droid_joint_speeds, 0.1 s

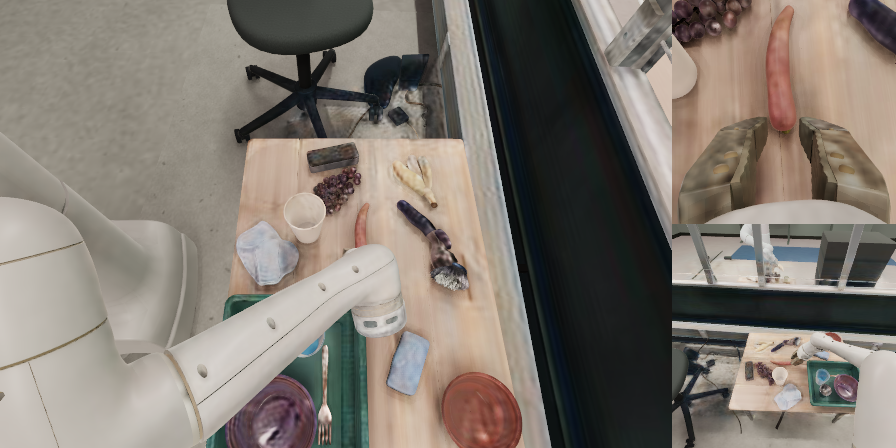R joints -14 56 42 71 -2 48 -72, 623 -65 56, 8 55 -83, 99 -14 1, 60. Camera 535 -361 792, 4 45 -89, 100 -7 1

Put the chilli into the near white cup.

[0.10, 0.14, -0.02, 0.00, -0.08, -0.17, 0.05, 0.61]
